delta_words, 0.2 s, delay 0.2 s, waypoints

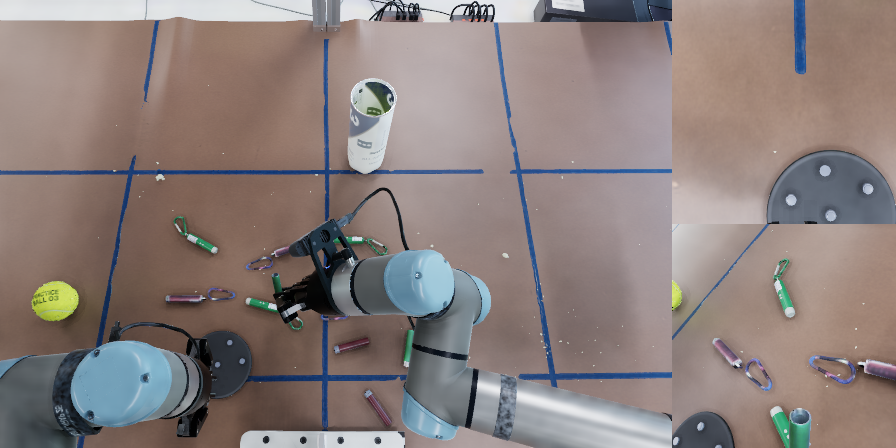R -85 735 147, -64 76 9, 62 46 63, 11. L -201 744 2, 0 100 -1, 0 1 100, 22. Camera 795, 1 94 35, 100 -1 0

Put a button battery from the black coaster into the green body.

R left 42 up 8 away 21 tipnear 15 cw 26 tipright 12 close 11 L right 0 open 1
